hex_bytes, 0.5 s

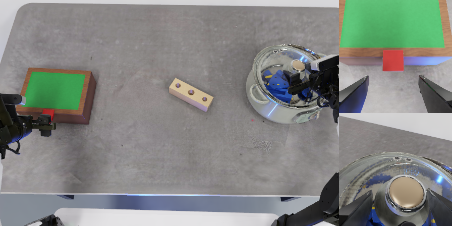R 380 701 459, -33 51 80, 92 0 39, 65. L -375 750 313, 4 83 56, 100 -1 -6, 60. Camera 882, 1 91 41, 100 -1 0

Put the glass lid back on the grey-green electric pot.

8A37F75807FD8077FC41D8087FD7FF802807802508
